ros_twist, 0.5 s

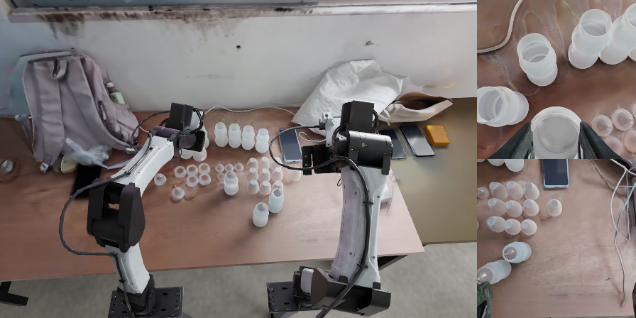R 267 -276 325, 48 -2 -88, 0 -100 2, 98. L 484 84 161, 60 -18 -78, -29 -96 -1, 32. Camera -116 -43 933, 55 -2 -83, -5 -100 -1

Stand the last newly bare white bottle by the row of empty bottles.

right_twist: {linear: {x: 0.000, y: 0.000, z: 0.000}, angular: {x: 0.00, y: 0.00, z: 0.00}}
right_gripper: {position: 0.098}
left_twist: {linear: {x: 0.045, y: -0.045, z: -0.050}, angular: {x: 0.00, y: 0.00, z: -0.05}}
left_gripper: {position: 0.028}
